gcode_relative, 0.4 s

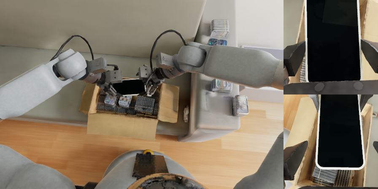R 416 83 314, -11 63 -77, 99 17 0, 97. L 405 154 292, 8 -49 -87, -98 -17 1, 79. Camera 116 33 1101, 31 3 -95, 10 -100 0

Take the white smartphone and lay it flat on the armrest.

T1 G91 G1 X-1.8 Y9.5 Z-11.6 A0.0 B0.0 C0.0 S98.4
T2 G91 G1 X0.3 Y0.0 Z0.0 A0.0 B0.0 C0.0 S37.5
